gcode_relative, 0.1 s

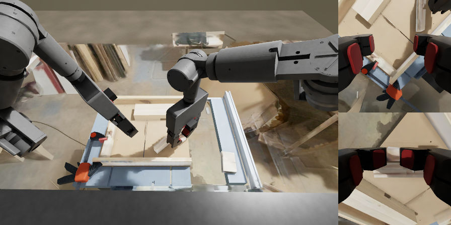R 532 -55 40, 3 4 -100, -69 73 0, 3. L 520 192 189, 17 -19 -97, -77 -64 -1, 106. Base. Camera 137 0 740, 62 1 -78, 1 -100 0

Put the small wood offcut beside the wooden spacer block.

T1 G91 G1 X1.0 Y-0.7 Z0.7 A0.1 B-0.3 C0.1 S48.3
T2 G91 G1 X0.0 Y0.0 Z0.0 A0.0 B0.0 C0.0 S106.0
